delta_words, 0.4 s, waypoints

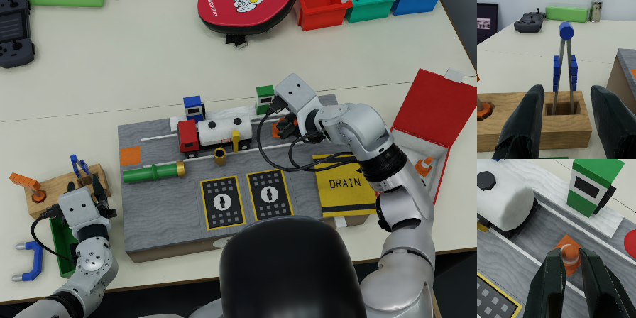R 84 716 456, -46 74 48, 71 -1 70, 14. L -284 753 349, -34 14 93, 94 -1 34, 36. Camera 849, 0 88 47, 100 0 0

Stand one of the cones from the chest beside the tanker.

R left 2 down 11 away 12 tipnear 2 tipright 1 close 14 L right 0 tipaway 0 open 1
